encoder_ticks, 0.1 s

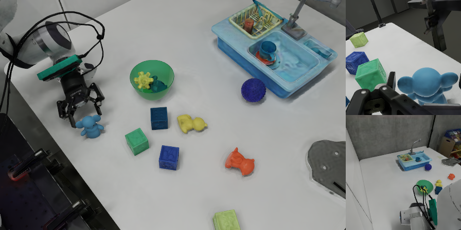R joints 47 71 -7 -85 -25 83 3, 371 132 73, -30 -93 -22, -88 36 -32, 88. Camera 251 -391 826, 37 40 -84, 74 -68 0
2586,2856,1964,1078,1768,2992,2081,88

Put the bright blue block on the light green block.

2592,2881,1980,1145,1776,2944,2073,88
